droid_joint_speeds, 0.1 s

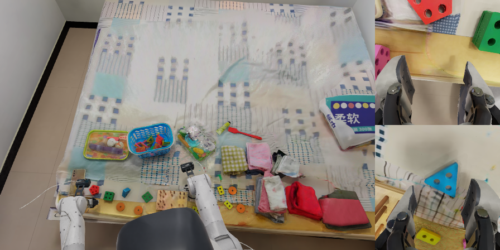R joints -80 -96 79 -66 -97 0 63, 423 -98 41, 26 7 -96, 25 -97 0, 59. L joints 91 -71 -99 -65 74 -19 -54, 357 449 52, 27 0 -96, 0 -100 0, 65. Camera 55 -38 1428, 47 -3 -88, -6 -100 0

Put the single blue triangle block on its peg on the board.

[0.02, -0.01, 0.01, 0.05, 0.00, 0.01, -0.01, 0.54, -0.02, 0.00, 0.00, 0.02, 0.00, 0.00, 0.02, 0.48]
